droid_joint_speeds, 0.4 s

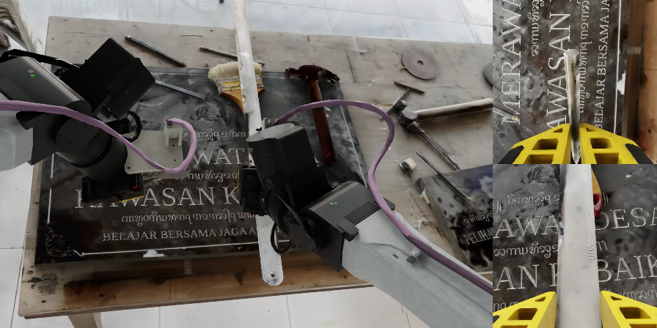R joints 34 82 55 -27 20 24, 330 -151 133, 64 3 -76, 7 -100 2, 29. L joints -38 99 85 -54 12 40, 295 39 151, 15 -38 -92, -98 -19 -8, 6. Camera 2 7 719, 51 -19 -84, -1 -98 22

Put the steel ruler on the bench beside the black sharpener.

[-0.89, -0.35, -0.26, 0.00, -0.58, -0.67, 1.00, -0.63, 0.69, 0.58, -0.63, -0.33, -0.45, 1.00]
